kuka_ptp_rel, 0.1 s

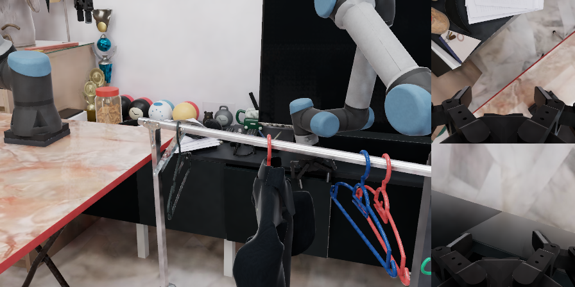R joints -143 -34 113 -165 -102 207, 357 -225 528, 7 -21 -98, -17 96 -22, 85. L joints -205 -118 117 -89 -90 19, 325 594 1061, 0 0 -100, -69 -72 0, 85. Camera -1286 -336 1213, 91 26 -32, 27 -96 0

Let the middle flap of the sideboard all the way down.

R: PTP_REL {A1 0.22, A2 0.09, A3 0.09, A4 -0.35, A5 -0.29, A6 0.33}
R: GRIP(84.9)
